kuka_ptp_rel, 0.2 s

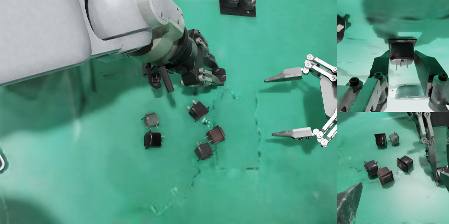R joints -119 -12 59 113 56 9 -45, 324 -128 96, 0 83 -56, 100 0 0, 88. L joints -19 -51 75 -102 125 -23 -28, 407 -71 20, 0 -69 -72, 100 0 0, 28. Camera 150 213 697, 26 -26 -93, -7 -97 25

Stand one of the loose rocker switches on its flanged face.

L: PTP_REL {A1 -0.46, A2 0.23, A3 -0.27, A4 -0.50, A5 -0.34, A6 -0.59, A7 -0.16}
L: GRIP(42.6)
